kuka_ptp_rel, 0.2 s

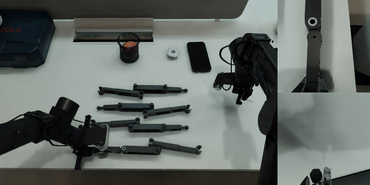R joints 0 134 117 -81 19 -63, 422 -366 45, -16 -34 -93, 90 -43 0, 12. L joints -18 86 38 -28 35 70, 214 133 26, -1 -60 -80, -100 1 1, 14. Camera 11 -12 724, 52 4 -85, 6 -100 -1

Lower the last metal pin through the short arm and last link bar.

R: GRIP(0.0)
L: PTP_REL {A1 -1.05, A2 0.12, A3 0.01, A4 0.81, A5 -0.27, A6 -1.21}
L: GRIP(0.0)
